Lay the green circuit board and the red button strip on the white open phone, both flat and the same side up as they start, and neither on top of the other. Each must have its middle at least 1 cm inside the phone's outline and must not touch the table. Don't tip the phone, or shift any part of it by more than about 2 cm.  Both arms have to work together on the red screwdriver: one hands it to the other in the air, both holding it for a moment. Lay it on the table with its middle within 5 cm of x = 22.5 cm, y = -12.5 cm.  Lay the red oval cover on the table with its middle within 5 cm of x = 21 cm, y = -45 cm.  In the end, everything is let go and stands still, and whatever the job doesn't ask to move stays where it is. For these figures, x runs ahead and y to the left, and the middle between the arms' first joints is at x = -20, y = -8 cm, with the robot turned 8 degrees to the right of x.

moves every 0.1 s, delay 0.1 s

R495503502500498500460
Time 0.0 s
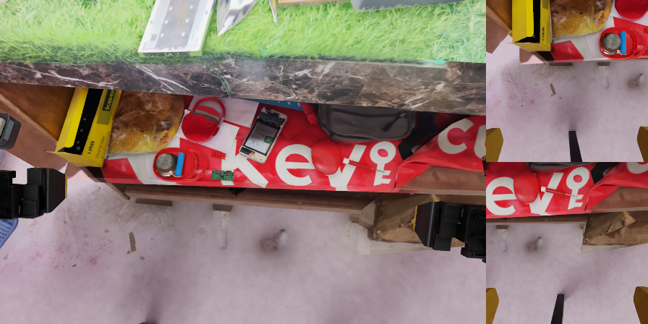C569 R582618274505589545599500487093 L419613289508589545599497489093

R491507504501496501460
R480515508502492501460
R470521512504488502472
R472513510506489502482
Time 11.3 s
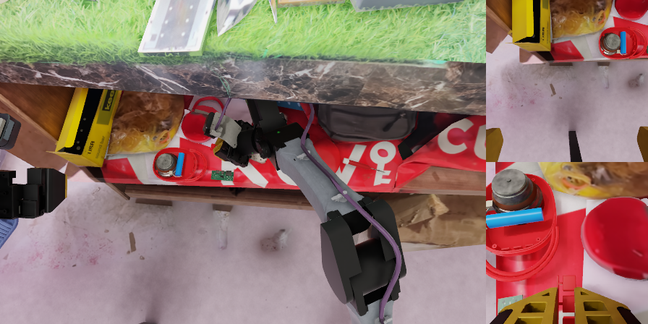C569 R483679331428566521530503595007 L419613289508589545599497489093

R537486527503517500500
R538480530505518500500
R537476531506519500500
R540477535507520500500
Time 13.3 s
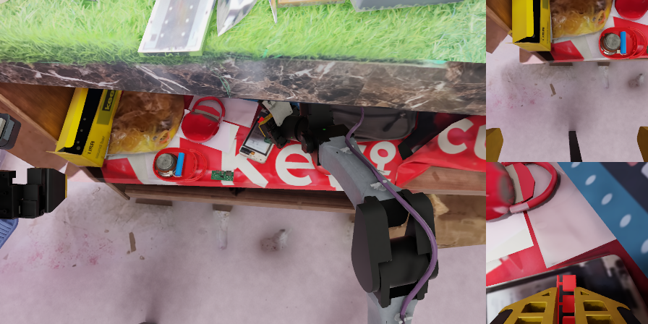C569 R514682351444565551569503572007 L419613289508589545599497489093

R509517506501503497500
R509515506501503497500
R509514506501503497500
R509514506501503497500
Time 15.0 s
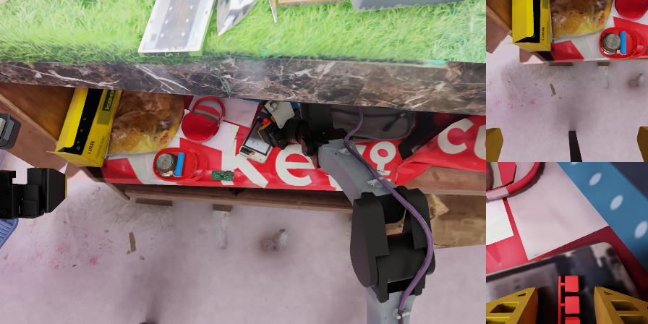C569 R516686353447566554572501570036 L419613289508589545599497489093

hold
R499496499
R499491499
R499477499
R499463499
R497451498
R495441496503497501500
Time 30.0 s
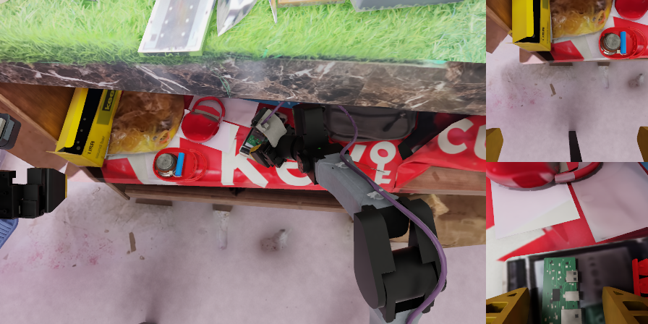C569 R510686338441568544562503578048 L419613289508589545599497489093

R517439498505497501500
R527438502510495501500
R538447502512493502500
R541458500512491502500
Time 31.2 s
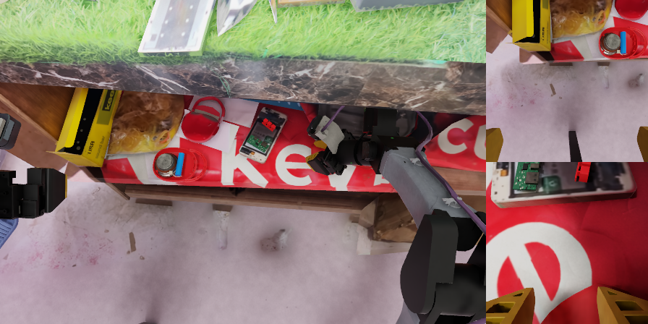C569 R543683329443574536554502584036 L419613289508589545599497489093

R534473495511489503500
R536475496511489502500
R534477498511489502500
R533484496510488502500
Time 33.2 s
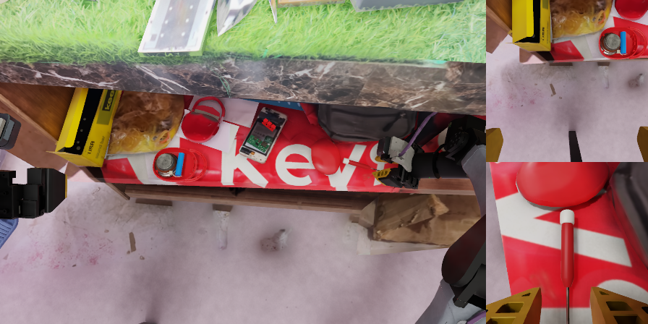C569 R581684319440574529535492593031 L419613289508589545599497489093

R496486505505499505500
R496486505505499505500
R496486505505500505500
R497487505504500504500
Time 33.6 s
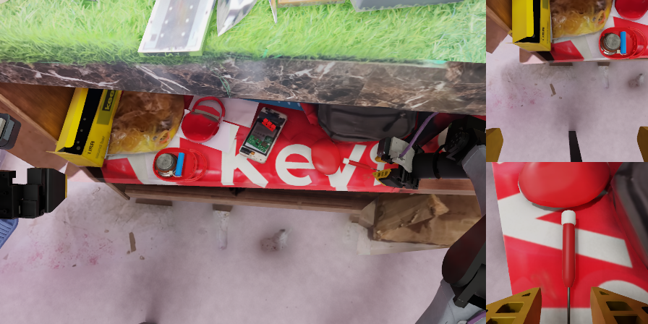C569 R581684319439573529534492594031 L419613289508589545599497489093

R499489505503500503500
R500491504
R500495502
hold
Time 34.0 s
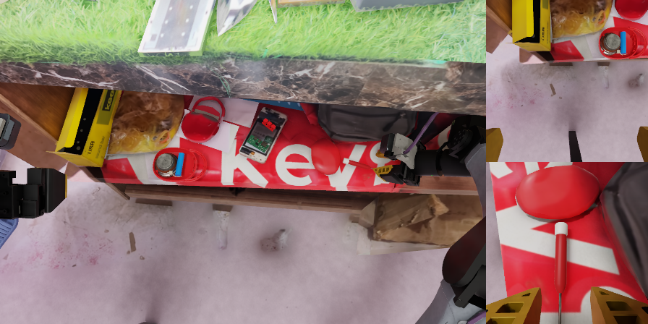C569 R580681321436571531534489593031 L419613289508589545599497489093

hold
hold
hold
R497503500 L503502501501502500460
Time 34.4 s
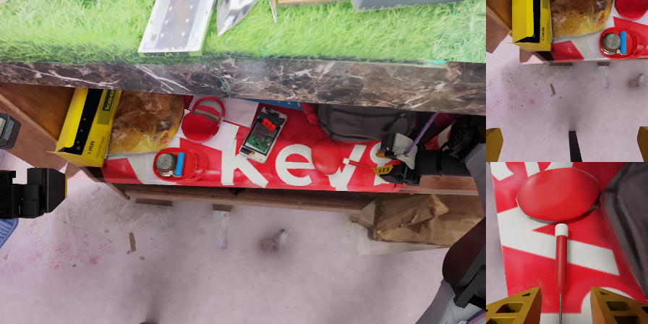C569 R580681321436570531534490593031 L419613289508589545599497489093

R494505501 L505503502502504501460
R490512502 L514509506504509502463
R487518503 L522513509507515504484
R486523504 L527514512511520506491
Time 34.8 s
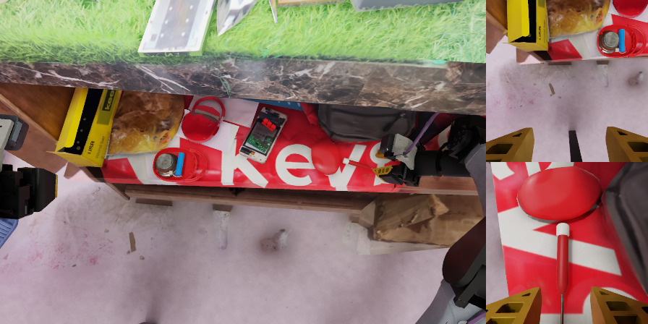C569 R579682320436570531534491593031 L421616289509589544599497485044

R487525507 L528512515514522506500
R492522508 L529511518516523507500
R496519507 L532511521517524507500
R498516505 L533511522518525507500
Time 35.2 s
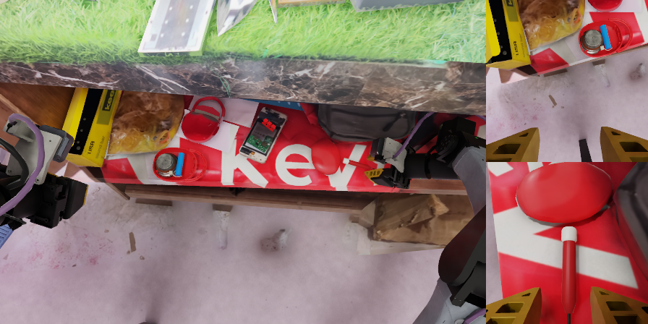C569 R577686321436570531534490594031 L430624291515587548594503465039

R497514503 L533511523519526506500
R497513503 L534510523519526506500
R497512502 L536508523519527506500
R496512502 L538507523519528505500
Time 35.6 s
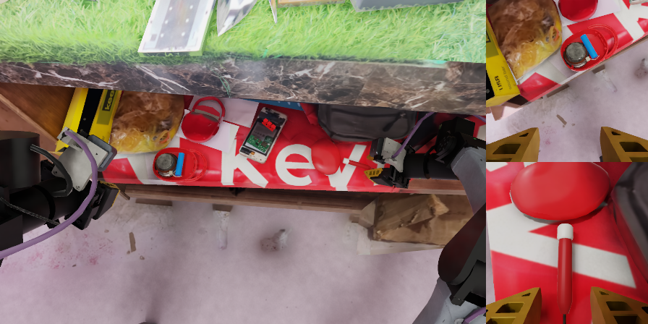C569 R577687322436570531534489593031 L440631295522582552582514444039

R496512502 L538508522519528505500
R496510501 L537510521518527504500
R497507501 L538511520517527504500
R499503501500500499476 L539513521517527505500
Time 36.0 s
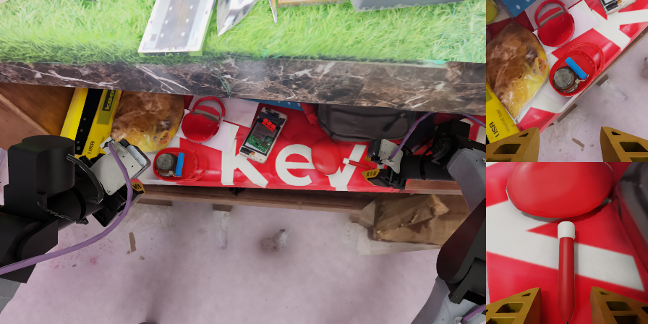C569 R576689322436570531535490593031 L451636299532576556564526428039

R500503500500500499476 L540515521516528505500
R501502499500500499489 L541516520516528505500
R501502499 L541515520517528504500
R501502499 L541515518517529504500
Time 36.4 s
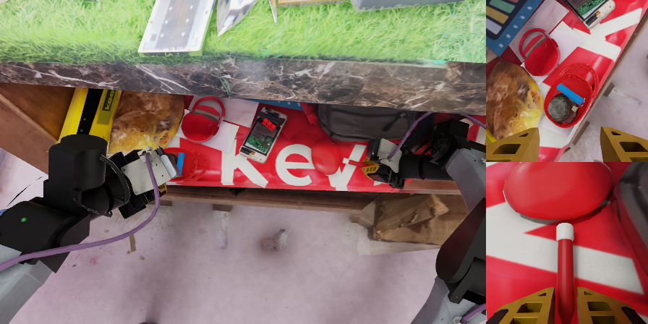C569 R576689322436570532535490593011 L461643303542572555543537418039

R501502499 L541515518517529504500
R501497499 L542515517517529504500
R501492499 L542516516517530504500
R501483499 L542517514516530504500
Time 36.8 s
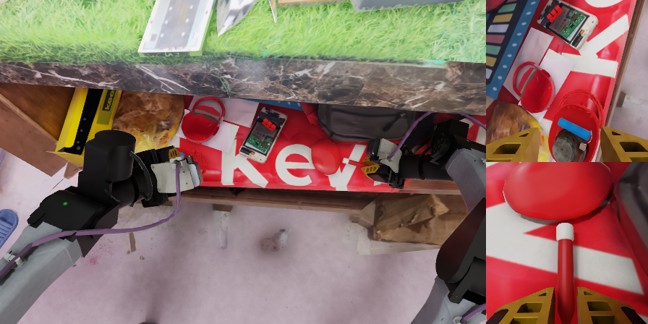C569 R576689322436570532535489593011 L472650308552569551519549415039

R501473499 L541517514516530504500
R501473499 L532507510514522502500
R501470499 L531501511514521501500
R501467500 L530494513514520500500
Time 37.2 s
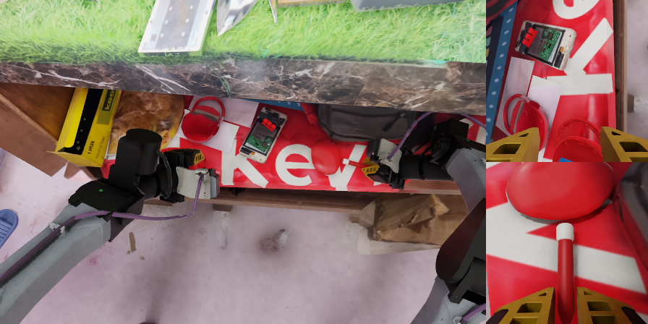C569 R576689322436570531535491593011 L481659309559568543496556417039

R501465502 L529496513513519500500
R501465503 L527499511511517500500
R501466504503500499490 L524498508510515500500
R501468503503500499490 L522496508509514499500
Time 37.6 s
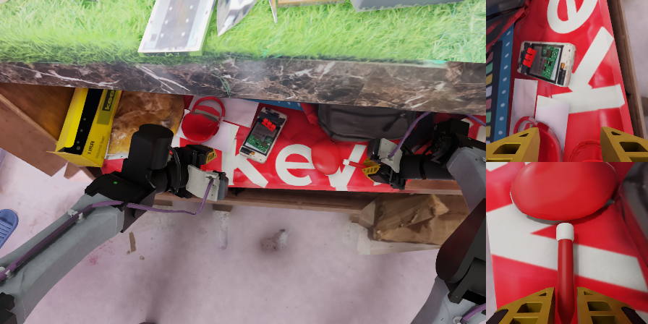C569 R576689321436571529535493593011 L487661312563567540483562423039

R501468503504500499490 L520495508508512499500
R501468503504500499490 L518496507507511498500
R501468504504500499490 L517496506506510498500
R502471504504500499490 L517497505506510498500
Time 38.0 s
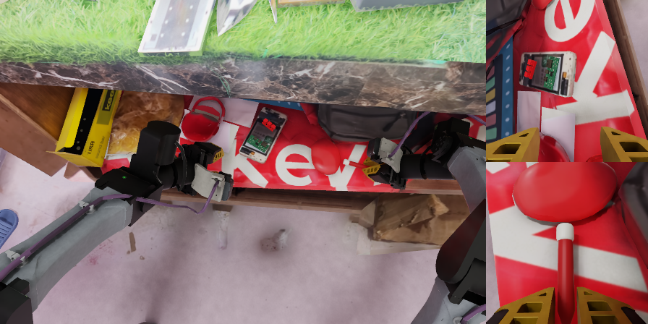C569 R575687321436571529535493593011 L490663313565566537476565428039

R501478503503500500490 L517497506506510498500
R500491500 L516496505505509498500
R499501498 L514495504505507498500
R499504498 L512493503504505498500
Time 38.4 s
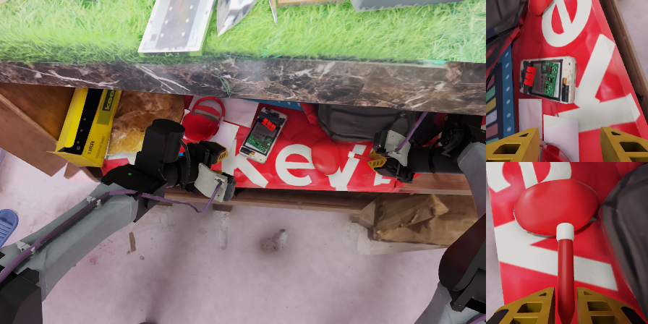C569 R576679322437571532535489593011 L492664314567565536472566431039

R500504500 L511493503503505497500
R500504500 L509493503503504497500
R500504500 L509494503503504497500
R500504500 L507495503502503498500
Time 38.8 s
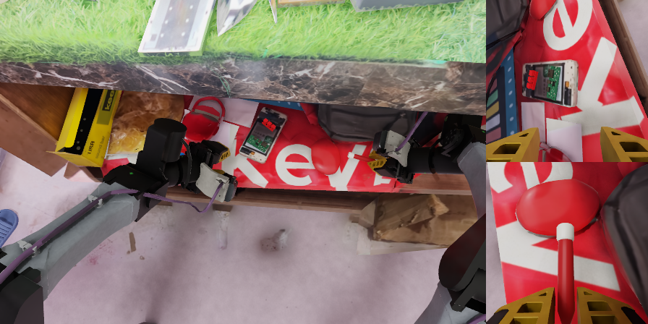C569 R576679322437571532535489593011 L493663314568564535471568432039

R500503500 L505497502501502498500
R500503500 L503499500
R499503500 L501500499
R499504500
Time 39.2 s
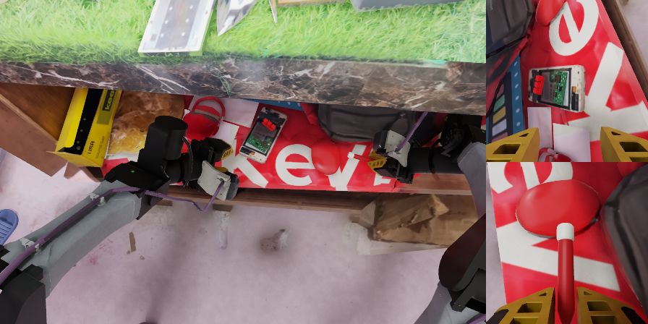C569 R576679322437571532535489593011 L494662315570562535471569434039

R499504500 L500502499
R500504500 L500502499
R500504500 L499502499
R500504500 L499502499
R500504500 L499502500
R500504500 L499502500
R500503500 L499502500
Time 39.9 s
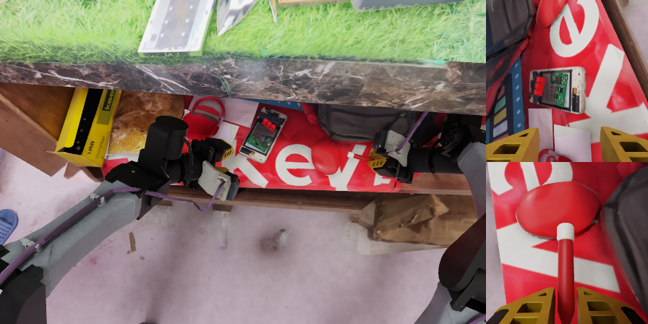C569 R576679322436570532535490593011 L495662314570562534471570434039

R500502500
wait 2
R494499500
R487497499
R474493499499501500490
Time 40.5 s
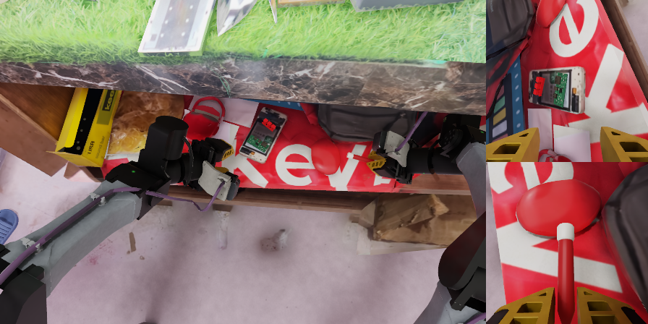C569 R575681322436570531535491593011 L495662314570562534471569434039

R461487499
R466479503502502499490
R467471506504503498490
R468469509506505498490
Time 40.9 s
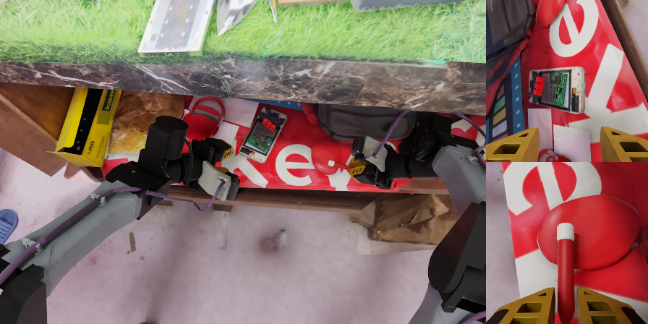C569 R563684319434571525533498594011 L495662314570562534471569434039

R463472506505505498490
R472476507504504498490
R471478508504504497490
R470480508504506497490
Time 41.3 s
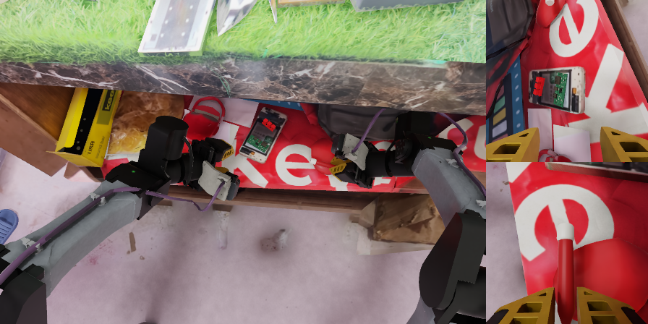C569 R552681319433570525534499594011 L495662314570562534471569434039

R467480506504506497490
R461478507505505497490
R460477509506505497490
R461478510506506497490
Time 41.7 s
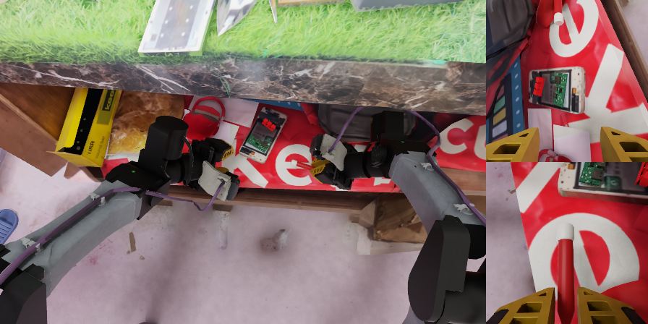C569 R539681317433570523535503593011 L495662314570562534471569434039

R474479511506507497490
R474479511506507497490
R472478511506507497490
R467478510507507497490
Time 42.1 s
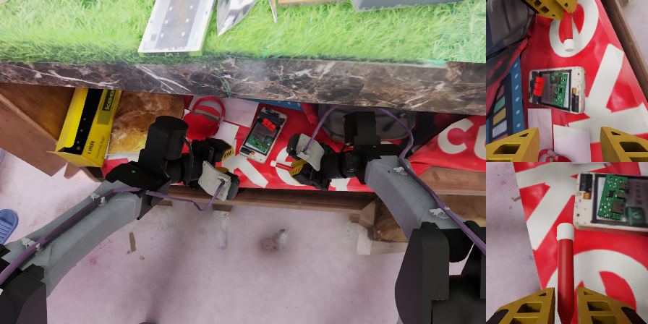C569 R527681317433571522537506593011 L495662314570562534471569434039

R470477510507506498490
R475476511508506498490
R483476514508507498490
R485476514508506498490
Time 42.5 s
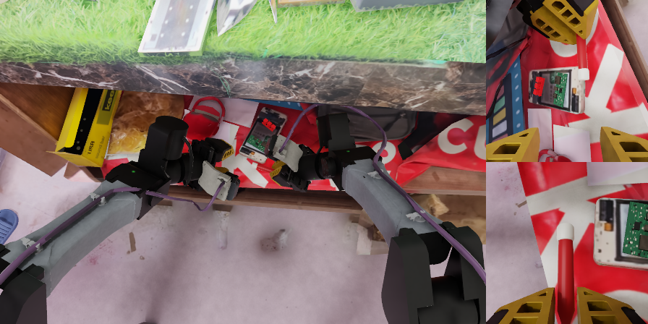C569 R516681316434572521538508592011 L495662314570562534471569434039

R486476513509506498490
R487476512509505499490
R489476513510505499490
R492476513510504499490
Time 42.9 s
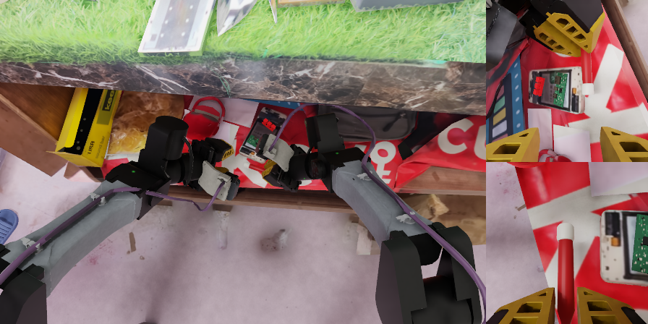C569 R512681316435572522540509591011 L495662314570562534471569434039

R492476513509504499490
R492476512509504499490
R491476513510504499490
R494476514510504499490
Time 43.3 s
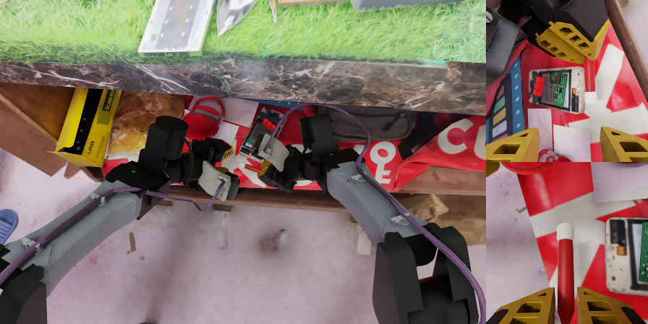C569 R509681316435573522541510591011 L495662314570562534471569434039

R497476514510503499490
R499476514510503499490
R500476514510503498490
R500476514510503498490
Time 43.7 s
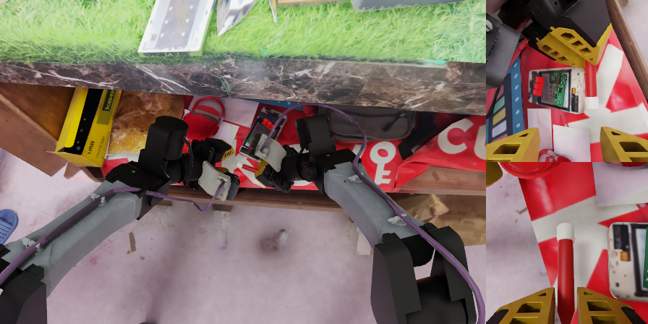C569 R508681316435573522541510591011 L495662314570562534471569434039

R500476514510503499490
R499476513510502499490
R499480511509502500490
R499488508506501500490
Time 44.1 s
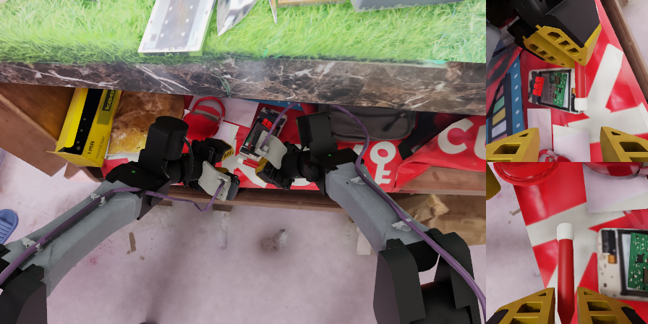C569 R508677318436572527543504590011 L495662314570562534471569434039

R499496504
R500502501
R500503500
R499502499
